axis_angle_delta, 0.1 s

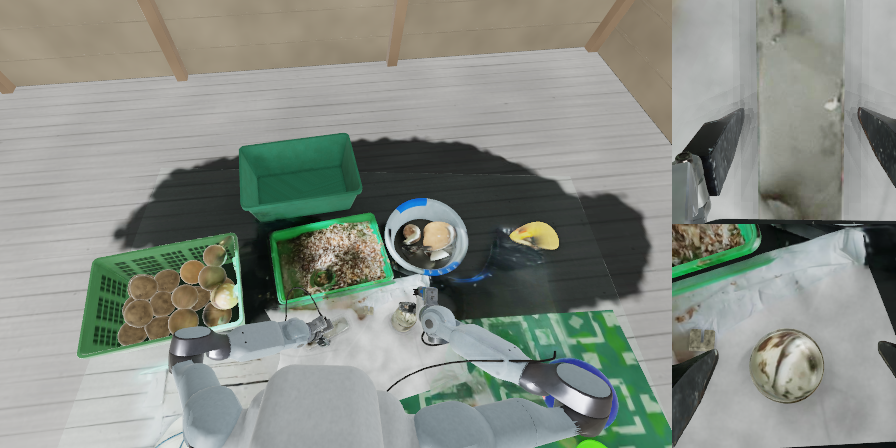R 411 -309 224, 42 1 -91, 1 -100 -1, 101. L 328 38 18, 18 -33 -93, -87 -49 0, 73. Camera 68 -21 1469, 48 2 -88, 3 -100 0

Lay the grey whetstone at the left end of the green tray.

right position: 0.0 0.0 0.0; rotation: -0.20 0.69 -0.70 0.1; gripper: 10.1
left position: 0.1 0.1 0.0; rotation: -0.21 -0.82 -0.53 0.5; gripper: 3.1
